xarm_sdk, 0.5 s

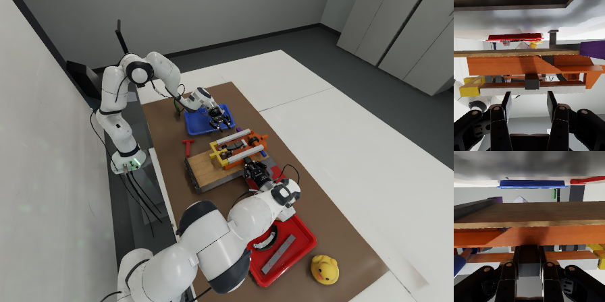R 590 -61 123, -6 100 1, -100 -6 1, 25. L 579 198 134, 3 -100 -6, 100 3 3, 50. Camera 245 -528 951, 26 55 -79, 90 -43 0
right.set_servo_cartesian([590.2, -60.6, 123.0, 47.5, 89.1, 140.9])
right.set_gripper_position(247)
left.set_servo_cartesian([578.7, 197.8, 133.7, 151.6, 86.3, 63.3])
left.set_gripper_position(481)

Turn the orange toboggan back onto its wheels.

right.set_servo_cartesian([590.2, -60.6, 123.0, 43.4, 89.0, 136.8])
right.set_gripper_position(0)
left.set_servo_cartesian([583.1, 174.9, 139.5, 127.8, 89.4, 39.2])
left.set_gripper_position(485)
